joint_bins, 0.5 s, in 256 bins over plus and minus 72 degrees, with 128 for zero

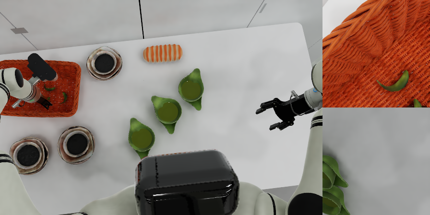R joints 70 77 -100 58 -107 -99 -213, 219 -319 177, -16 60 -79, -74 -59 -30, 59. L joints -59 -81 16 -38 38 -37 54, 384 396 23, 9 6 -99, -74 -66 -11, 12. Camera 98 12 1032, 21 -2 -98, -10 -99 0

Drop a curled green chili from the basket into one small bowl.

128 128 128 128 128 128 128 255 127 131 128 125 128 128 127 0
